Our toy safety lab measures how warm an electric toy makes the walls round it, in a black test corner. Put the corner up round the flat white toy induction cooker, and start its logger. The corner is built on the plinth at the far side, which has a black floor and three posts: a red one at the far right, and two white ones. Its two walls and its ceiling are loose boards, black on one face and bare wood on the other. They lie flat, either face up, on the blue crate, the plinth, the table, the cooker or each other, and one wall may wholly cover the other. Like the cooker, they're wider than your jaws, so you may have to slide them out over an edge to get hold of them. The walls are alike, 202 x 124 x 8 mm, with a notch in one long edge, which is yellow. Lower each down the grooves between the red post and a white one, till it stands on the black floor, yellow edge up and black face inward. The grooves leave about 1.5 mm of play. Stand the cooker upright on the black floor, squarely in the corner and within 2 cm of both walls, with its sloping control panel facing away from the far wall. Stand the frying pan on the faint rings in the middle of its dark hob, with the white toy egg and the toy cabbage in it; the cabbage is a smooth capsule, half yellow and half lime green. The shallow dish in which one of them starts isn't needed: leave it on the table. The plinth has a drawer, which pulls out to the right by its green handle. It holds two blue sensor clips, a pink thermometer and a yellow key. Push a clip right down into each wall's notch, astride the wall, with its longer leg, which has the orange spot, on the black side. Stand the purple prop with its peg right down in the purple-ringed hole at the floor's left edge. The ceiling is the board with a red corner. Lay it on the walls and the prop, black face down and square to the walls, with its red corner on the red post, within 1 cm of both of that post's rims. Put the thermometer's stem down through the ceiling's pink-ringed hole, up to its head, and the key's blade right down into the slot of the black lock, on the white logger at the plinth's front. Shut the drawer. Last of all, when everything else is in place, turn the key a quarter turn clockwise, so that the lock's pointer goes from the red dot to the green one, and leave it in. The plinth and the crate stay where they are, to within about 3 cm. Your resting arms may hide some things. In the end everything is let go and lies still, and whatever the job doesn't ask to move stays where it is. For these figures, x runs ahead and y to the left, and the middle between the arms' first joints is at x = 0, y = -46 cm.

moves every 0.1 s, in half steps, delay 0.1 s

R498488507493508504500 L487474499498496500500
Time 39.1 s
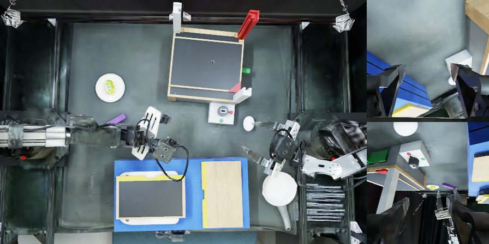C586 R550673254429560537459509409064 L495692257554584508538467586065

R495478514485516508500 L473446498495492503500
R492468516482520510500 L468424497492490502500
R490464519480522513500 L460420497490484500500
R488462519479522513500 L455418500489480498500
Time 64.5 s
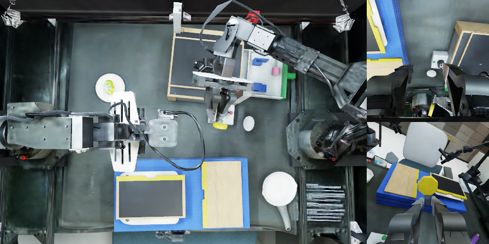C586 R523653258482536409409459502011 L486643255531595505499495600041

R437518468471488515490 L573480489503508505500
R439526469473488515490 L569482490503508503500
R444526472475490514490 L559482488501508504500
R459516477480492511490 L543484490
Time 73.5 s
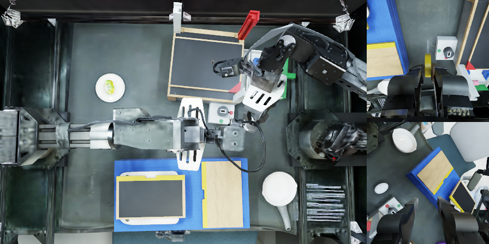C586 R549648256493579439441447439031 L514655254524597504506494600008

R546500479536474512500
R541502482534474512500
R539502482534474512500
R533504484534472512500
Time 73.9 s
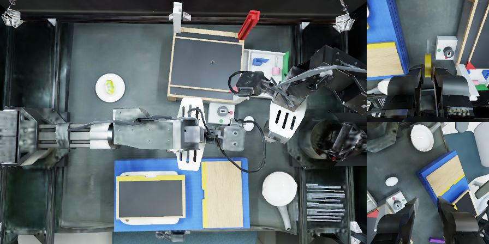C586 R557645252492590457456458421031 L514655254525597504506494600008

R529504483534472514500
R524504482532470515500
R522506482532470513500
R517506484530470513500
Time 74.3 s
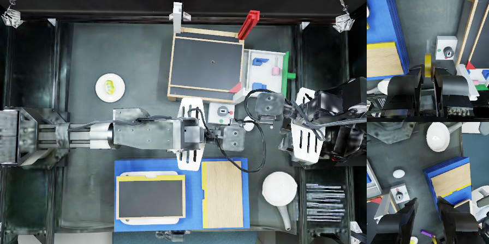C586 R563644248487596474475472407031 L514655254525597504506494600008

R513508485528470516500
R505508486526472514500 L521522509498502490493
R501510487524474513500 L540540521495502481493
R498512490519478510500 L546552528495502479493
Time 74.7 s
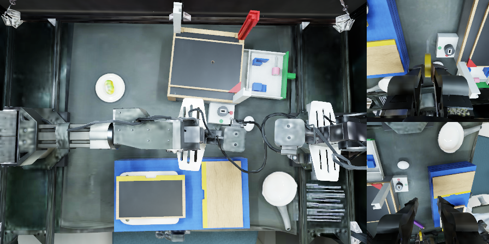C586 R566642245478597487495485401031 L516656254529596503507495600007

R494512491517478512500 L547558540495500479493
R490512492517476512500 L550558544494500477493
R487512491515478511500 L545556541495500479493
R489514496509488504500 L545560543495500479493
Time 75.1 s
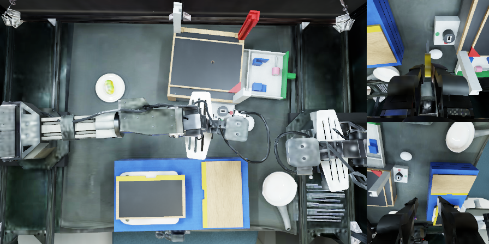C586 R566642243470595492508494400031 L524662258541591500508496600007

R490516500506496499500 L548568544494500477493
R491516504505500495500 L543570543493500481493
R490516502503500495500 L542578546491498481493
R490516502502500493500 L537582545491500481493
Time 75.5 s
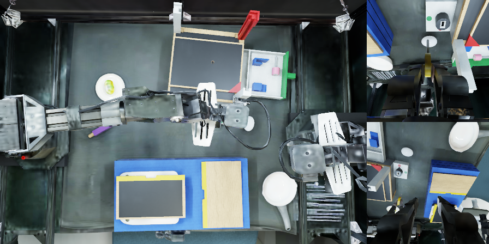C586 R566641242467594493514498401031 L534668265558582497510497599007

R490516502502500493500 L535580543492498483493
R492514502 L520564532494496491493
R494508501 L511562522495496497493
R498504500 L506566515496498499493
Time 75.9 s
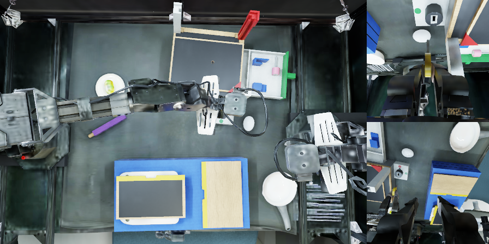C586 R565643242468595494514498401031 L540675271567574495510498599007

L503568514
L502562516496498501493
L498556517
L497554515
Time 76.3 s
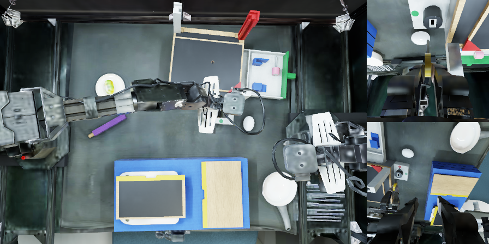C586 R565643243469595494513498401031 L542680271569572494511498599007

L497552515497496503493
L497550513
L495552515497496503493
L495548515
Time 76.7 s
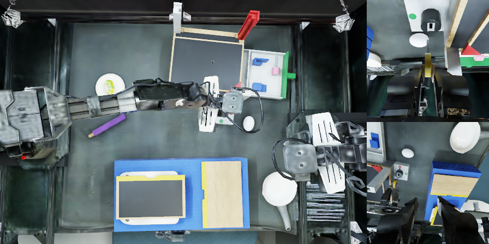C586 R565643243469595494513498401031 L542683272570571493511498599007

L493544514497496505493
L490540511498498507493
L490538509498498507493
L490536509498498507493
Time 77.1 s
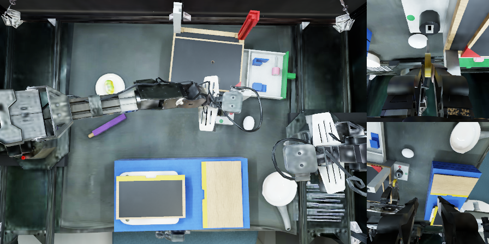C586 R565643243469595494514498401031 L543684273571570493511499599007

L490536511498496507493
L492526508
L497516503
L498508500
